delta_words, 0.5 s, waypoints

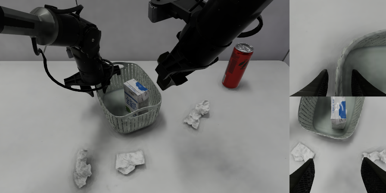R 58 227 293, -29 89 34, 76 -1 65, 56. L -136 390 429, -3 96 27, 94 -7 35, 28. Camera 448, 1 70 72, 100 -1 0

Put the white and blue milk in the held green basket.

R open 1 L left 2 up 20 near 7 tipnear 1 open 7
